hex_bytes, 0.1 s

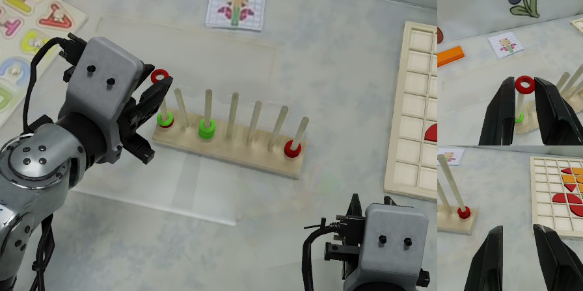R 152 623 170, 11 42 90, 99 0 -12, 25. L -62 580 289, 53 42 73, 80 2 -59, 17. Camera 711, 0 94 35, 100 0 0

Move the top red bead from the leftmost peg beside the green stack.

800800800800800800B388198D583E84D80E7BEDE5
